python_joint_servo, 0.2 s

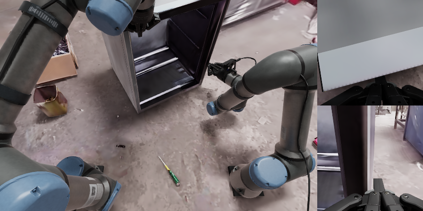R joints -72 -127 -127 61 103 -5, 627 -253 173, 82 51 -24, 53 -85 2, 0. L joints -118 -82 -75 -94 108 -41, 399 110 547, 42 11 -90, 26 -97 0, 1. Camera -143 47 938, 53 -1 -85, 0 -100 1
right.servo_j([-1.250, -2.218, -2.224, 1.056, 1.801, -0.090])
right.gripper.move(0.000)
left.servo_j([-2.062, -1.435, -1.306, -1.634, 1.878, -0.712])
left.gripper.move(0.001)

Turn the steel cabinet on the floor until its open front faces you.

right.servo_j([-1.232, -2.213, -2.237, 1.069, 1.784, -0.083])
left.servo_j([-2.033, -1.417, -1.325, -1.608, 1.874, -0.681])
